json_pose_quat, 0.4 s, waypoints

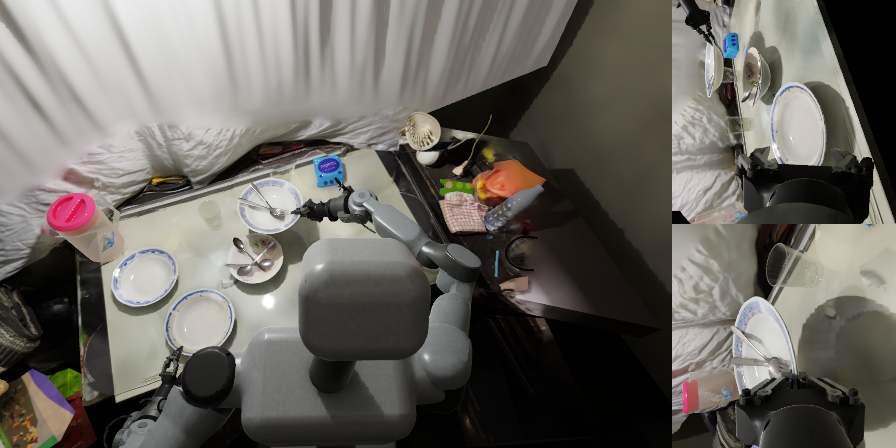R 629 114 159, 27 78 -57, -15 -55 -82, 6. L 139 429 121, 82 -6 -57, -57 4 -82, 88. Camera -142 9 1372, 51 -3 -86, -2 -100 3
{"right": {"position": [0.629, 0.114, 0.159], "rotation": [0.457, -0.876, 0.131, -0.086], "gripper": 0.006}, "left": {"position": [0.139, 0.429, 0.121], "rotation": [0.316, -0.602, 0.649, -0.341], "gripper": 0.088}}

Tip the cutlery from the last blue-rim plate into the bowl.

{"right": {"position": [0.629, 0.114, 0.161], "rotation": [0.439, -0.877, 0.085, -0.176], "gripper": 0.000}, "left": {"gripper": 0.089}}
